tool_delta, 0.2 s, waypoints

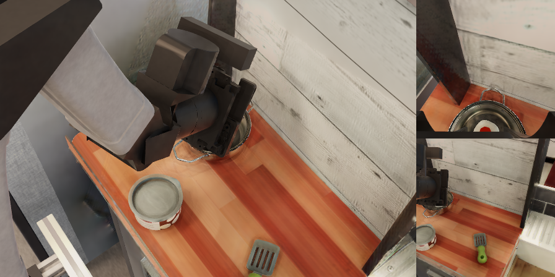R 10 654 455, 43 62 65, 83 0 -55, 50. Camera 674, 0 83 55, 100 0 0

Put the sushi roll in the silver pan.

R502500495500499500499
